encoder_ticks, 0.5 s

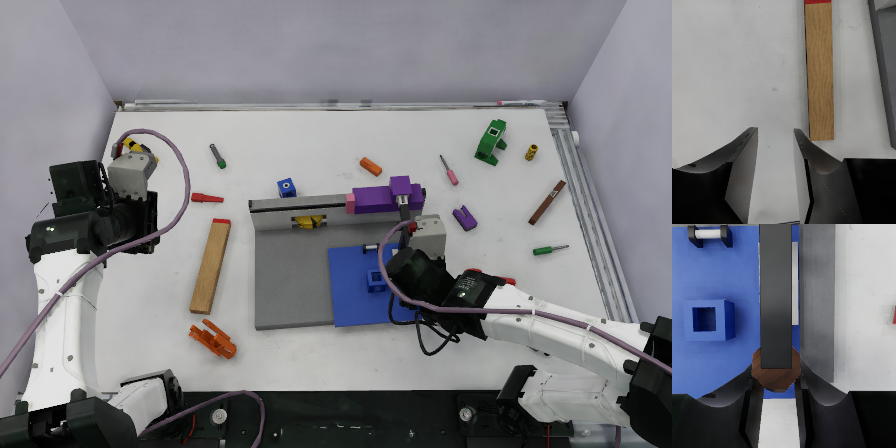R joints 54 67 40 -29 32 39, 218 -134 101, 71 6 -70, 7 -100 -1, 22. L joints 12 63 62 -51 14 18, 269 338 203, 64 -10 -76, -17 -99 -2, 28. Camera -168 9 954, 52 0 -86, -1 -100 0
2661,2814,2503,1717,2414,2497,22,2187,2767,2756,1468,2202,2256,28

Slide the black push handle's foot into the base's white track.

2635,2828,2486,1789,2420,2472,0,2187,2767,2756,1468,2202,2256,29
